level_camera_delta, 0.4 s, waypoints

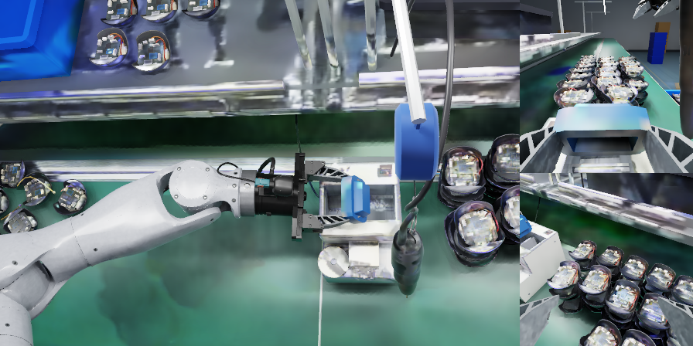R 313 665 75, -34 56 76, 91 -2 42, 82. L -31 784 215, 98 18 -5, -5 0 -100, 58. Camera 966, -22 92 32, 97 23 0

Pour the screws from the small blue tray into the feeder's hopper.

L501497503500499499484
